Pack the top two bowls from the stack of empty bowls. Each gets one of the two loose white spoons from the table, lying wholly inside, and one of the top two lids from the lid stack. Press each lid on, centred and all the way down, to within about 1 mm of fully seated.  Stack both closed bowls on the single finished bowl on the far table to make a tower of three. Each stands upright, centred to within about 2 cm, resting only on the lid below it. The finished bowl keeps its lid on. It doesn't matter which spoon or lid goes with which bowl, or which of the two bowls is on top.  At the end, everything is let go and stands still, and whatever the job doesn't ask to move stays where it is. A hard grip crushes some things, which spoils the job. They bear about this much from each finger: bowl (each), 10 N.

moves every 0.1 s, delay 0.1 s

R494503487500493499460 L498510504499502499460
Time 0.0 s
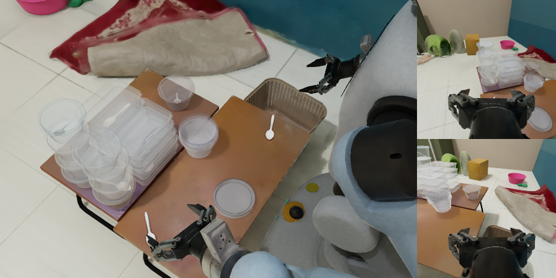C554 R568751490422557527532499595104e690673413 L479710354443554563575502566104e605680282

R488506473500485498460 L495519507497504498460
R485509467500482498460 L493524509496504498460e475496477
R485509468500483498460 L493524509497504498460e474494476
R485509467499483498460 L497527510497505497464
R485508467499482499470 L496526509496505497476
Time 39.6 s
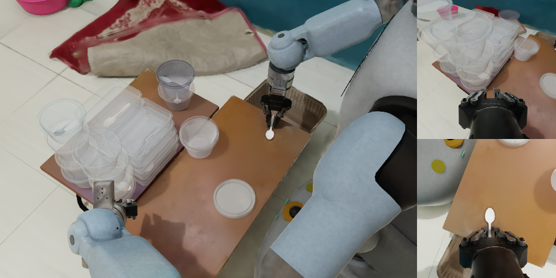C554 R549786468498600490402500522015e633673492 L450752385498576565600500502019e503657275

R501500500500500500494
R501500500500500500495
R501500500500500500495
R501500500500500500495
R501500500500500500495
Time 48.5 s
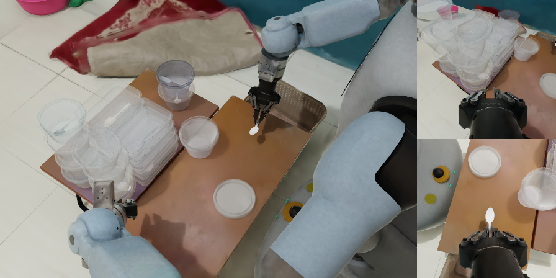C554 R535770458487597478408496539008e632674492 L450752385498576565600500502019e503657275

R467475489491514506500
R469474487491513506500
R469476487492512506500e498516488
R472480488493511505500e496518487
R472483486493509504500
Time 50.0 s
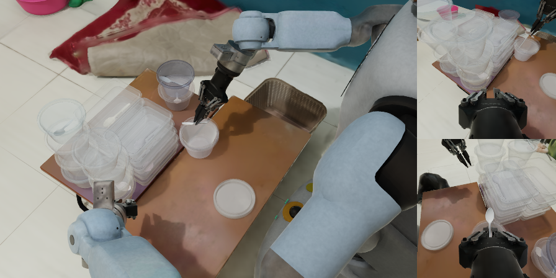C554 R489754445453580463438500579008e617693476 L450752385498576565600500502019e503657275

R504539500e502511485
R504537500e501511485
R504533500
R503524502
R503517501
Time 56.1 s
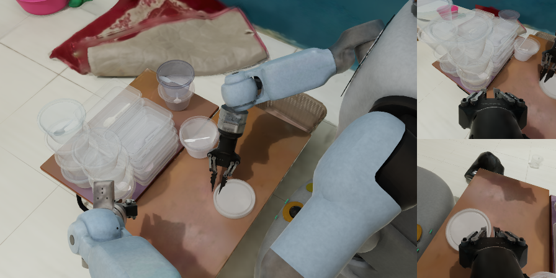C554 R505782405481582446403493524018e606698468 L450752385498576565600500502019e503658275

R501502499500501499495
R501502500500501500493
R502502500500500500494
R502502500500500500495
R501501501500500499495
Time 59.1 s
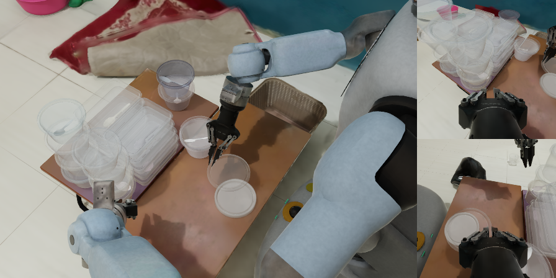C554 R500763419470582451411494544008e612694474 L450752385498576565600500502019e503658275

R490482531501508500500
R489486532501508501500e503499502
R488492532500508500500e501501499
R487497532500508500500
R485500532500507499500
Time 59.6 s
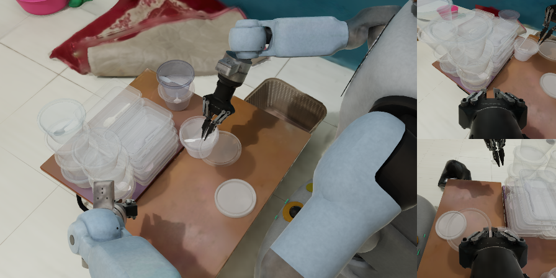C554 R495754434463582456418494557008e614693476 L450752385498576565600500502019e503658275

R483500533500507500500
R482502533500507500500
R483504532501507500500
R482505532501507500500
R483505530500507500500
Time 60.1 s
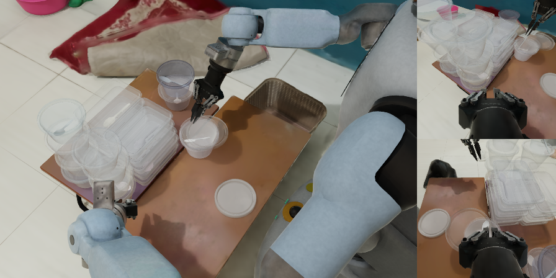C554 R486755449459582461425494566008e610692477 L450752385498576565600500502019e503658275

R489505520500504500500
R495512510
R498518504e497507491
R501517503500501499500e498508490
R502514501
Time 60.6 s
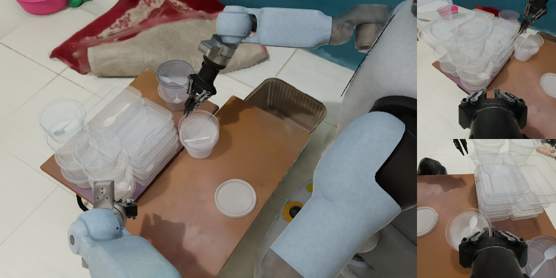C554 R482759456456582463428493569008e606692475 L450752385498576565600500502019e503658275

R501512502
R502509501
R502505501
R501503501501500500514
R501503501501500500511
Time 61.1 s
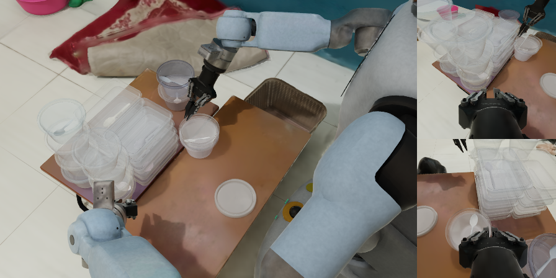C554 R482762456457582462428494570009e606694474 L450752385498576565600500502019e503658275

R501502500500500500507
R502503500
R501502500
hold
R501498501
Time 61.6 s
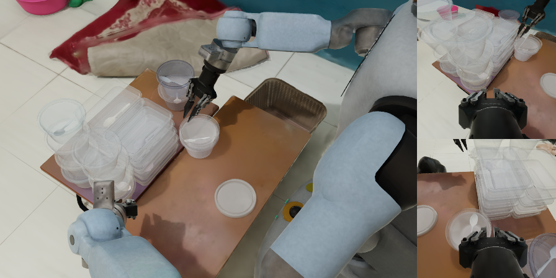C554 R482762456457582463428494570018e606694474 L450752385498576565600500502019e503658275

R501494500
R500489500
R500485500
R499488502
R498494502
R499498501
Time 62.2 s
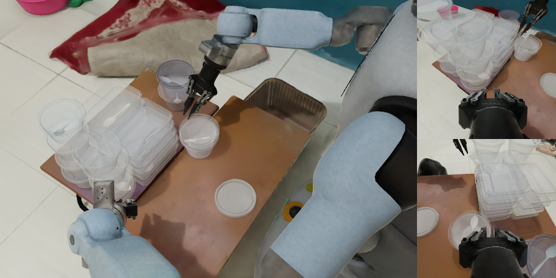C554 R482758456457582463428494570018e606693475 L450752385498576565600500502019e503658275

hold
R509500492
R518501483
R524503477
R523503477
R515507485
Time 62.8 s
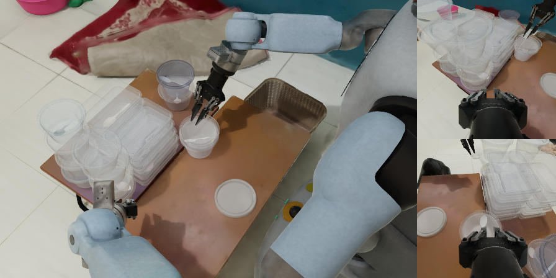C554 R488759451457582463429494570018e612694474 L450752385498576565600500502019e503658275

R507512492
R502511498
R501510499e500506491
R501507499e500506492
R502505499
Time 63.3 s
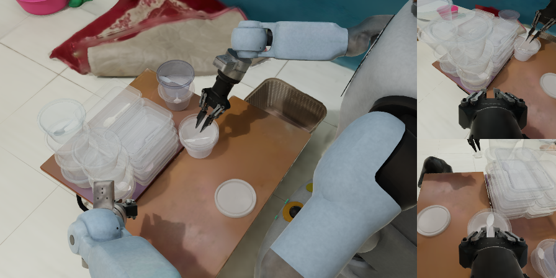C554 R492763447456582463428493570018e616697471 L450752385498576565600500502019e503658275

R502500500
R502497500
R494486511
R486476523
R479469533
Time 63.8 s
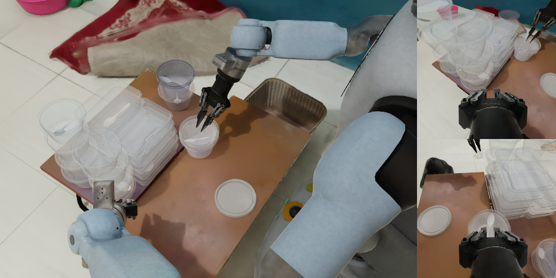C554 R491760449457582462428495569018e615696471 L450752385498576565600500502019e503658275

R480471533
R488483521e486495505
R495494509e495500499
R500501498
R501502498
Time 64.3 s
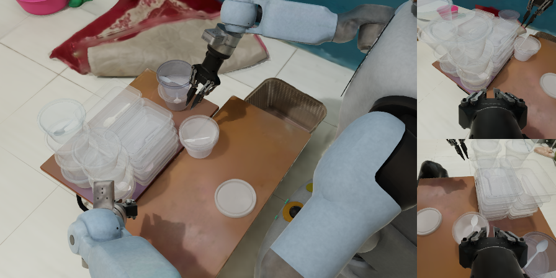C554 R484751459456582463429494570018e608693475 L450752385498576565600500502019e503658275

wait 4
R497510498
R494520495
R495528494
R496529495
R498522499
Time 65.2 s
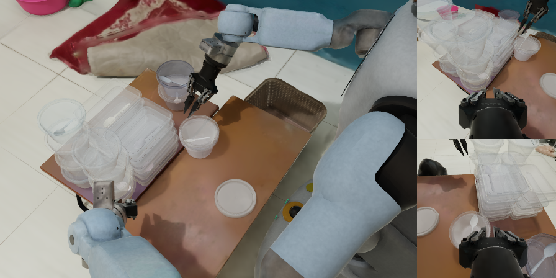C554 R482757457456582462428493569018e606695473 L450752385498576565600500502019e503658275

R500514500
R500507501500501500495
R500503500500500500495
R501502500500500499493
R501501500500500499494
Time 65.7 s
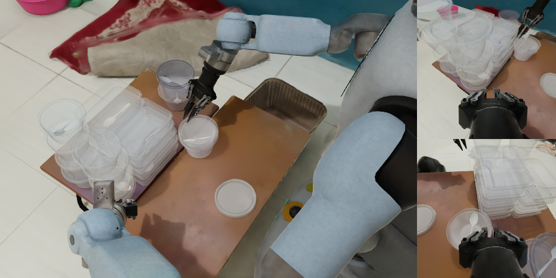C554 R482764456456582463429494570014e605696471 L450752385498576565600500502019e503658275

R501501500500500499495
R501501500500500500495
R501501500500500500495
R501501500500500500495
R501501500500500500495
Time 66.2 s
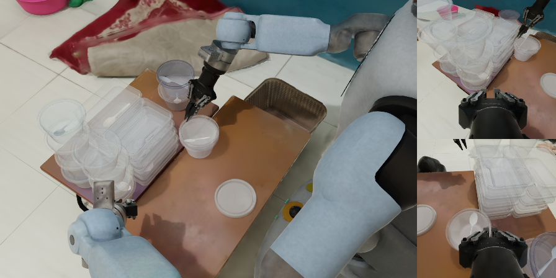C554 R482764456457582462428494570007e605696471 L450752385498576565600500502019e503658275

R501501500500500500506
R501496500
R501492500
R500479500
R498467500
R495455502e498495507
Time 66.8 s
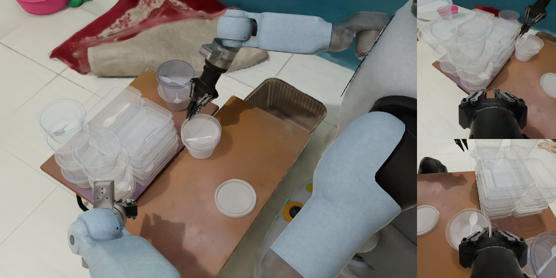C554 R484760456458582462428495570007e606695472 L450752385498576565600500502019e503658275

R494450502e497493508
R494466502
R495484502
R499496501
R499496501
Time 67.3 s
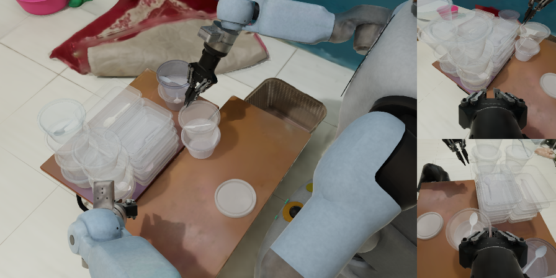C554 R482747456457582462428494570007e606693474 L450752385498576565600500502019e503658275

R499497501
R499497501
R499498501
hold
hold
hold
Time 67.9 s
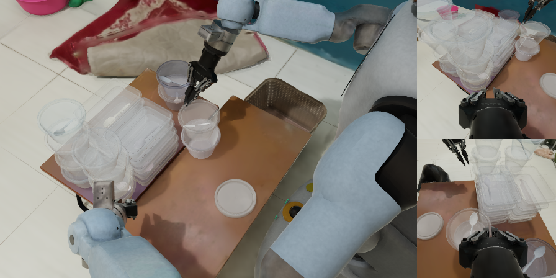C554 R482746456457582462428494570007e605692475 L450752385498576565600500502019e503658275

R499488513
R498476527
R494468538
R492470537
R488476533
R485481532e484475519
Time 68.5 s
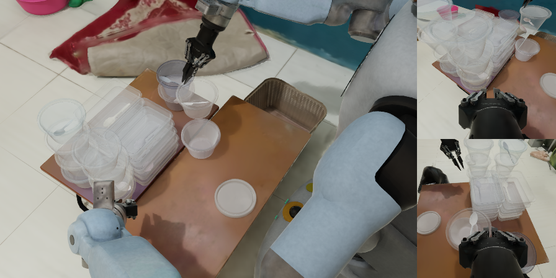C554 R480734470457582462428494569007e601686481 L450752385498576565600500502019e503658275

R483487530e482474518
R483493534
R483497533
R483499531
R483501533
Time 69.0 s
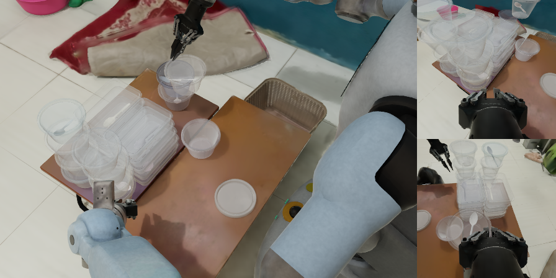C554 R471727485456582462428494569007e591675487 L450752385498576565600500502019e503658275

R484503534e475474507
R485505534e475472506
R488506535
R492505521
R497513511
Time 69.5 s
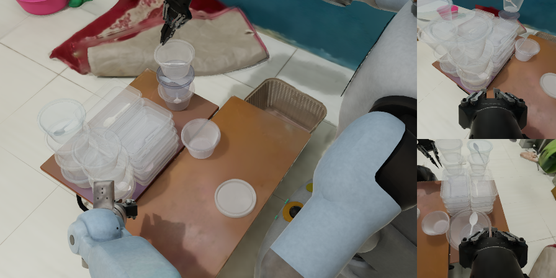C554 R463727500456581462428493569007e579665489 L450752385498576565600500502019e503658275

R499520505
R500519504
R500514502
R500511501
R500508499e501498502
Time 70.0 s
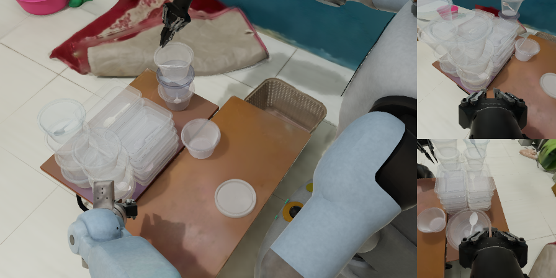C554 R463733503456582462429494570007e575663487 L450752385498576565600500502019e503658275

R501506499e502497503
R502503503502500499514
R501501503501500500511
R500501500501500500508
hold
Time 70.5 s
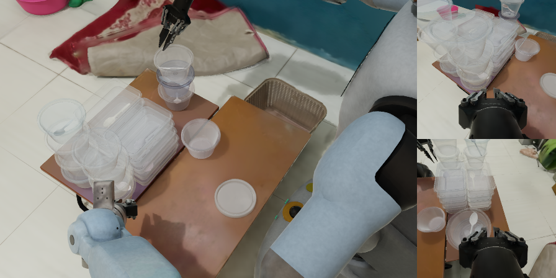C554 R463735503456582463429494570017e575663488 L450752385498576565600500502019e503658275

R501502500
R502503501
R501499501
R501495500
R500489500
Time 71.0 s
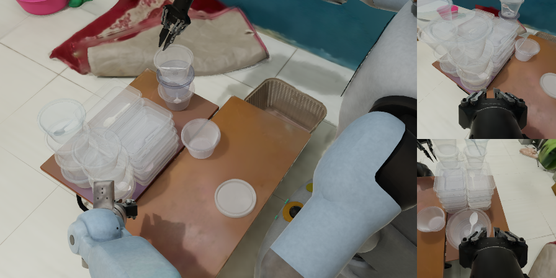C554 R463735503456582463429493570017e576663488 L450752385498576565600500502019e503658275

R500486499
R499489499
R498493499
R498497499
R499497499
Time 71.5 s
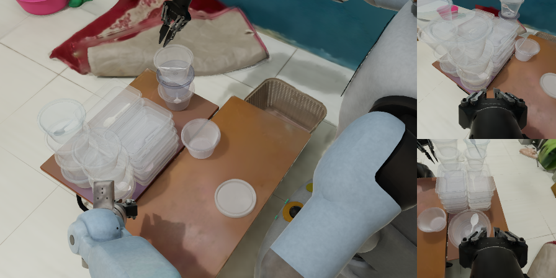C554 R463731503457582463429493570017e577662489 L450752385498576565600500502019e503658275

R499497499
R499497498
R499498499
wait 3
R505487505
R511474510
R512466514500500501540
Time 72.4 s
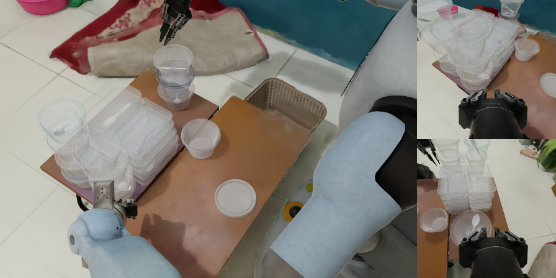C554 R465728504457582463429494570017e578661490 L450752385498576565600500502019e503658275

R511467512500500501540
R512468511500500500540
R513468511500500500540e514481514
R506480507501500501540e510485510
R503496505502500500532
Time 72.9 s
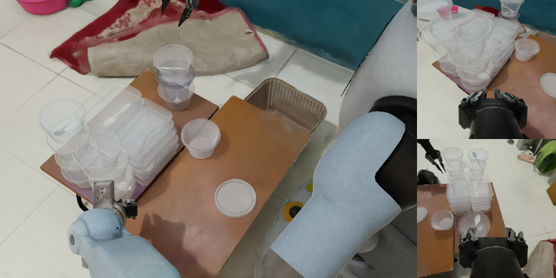C554 R471712509456581462429494570079e584655496 L450752385498576565600500502019e503658275

R501503498500499499517
R501503499500500499506
R500502499
hold
R500502500
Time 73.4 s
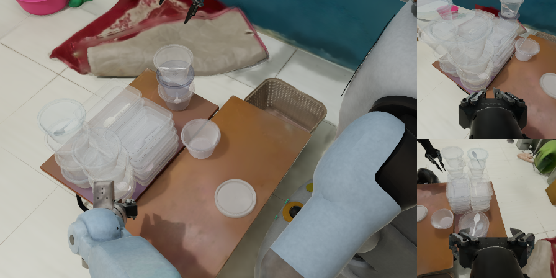C554 R471711510456582463429494570102e585654497 L450752385498576565600500502019e503658275

hold
hold
hold
hold
hold
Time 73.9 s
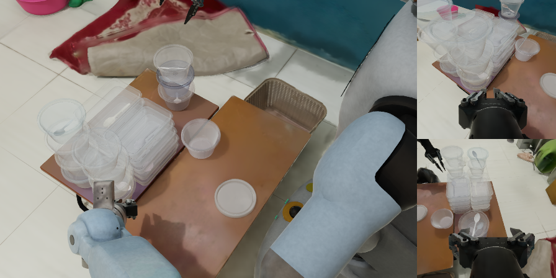C554 R471711510457582463429494570102e585654497 L450752385498576565600500502019e503658275

hold
hold
hold
hold
hold
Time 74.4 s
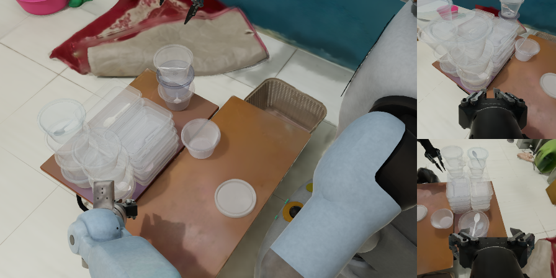C554 R471711510457582463429494570102e585654497 L450752385498576565600500502019e503658275

hold
hold
hold
hold
hold
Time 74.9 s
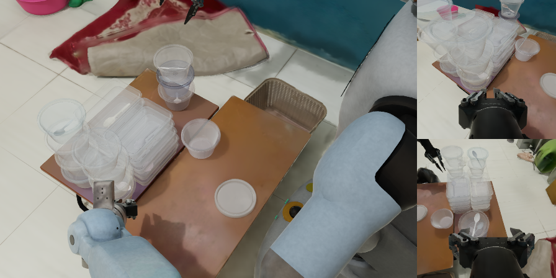C554 R471711510457582463429494570102e585654497 L450752385498576565600500502019e503658275

done
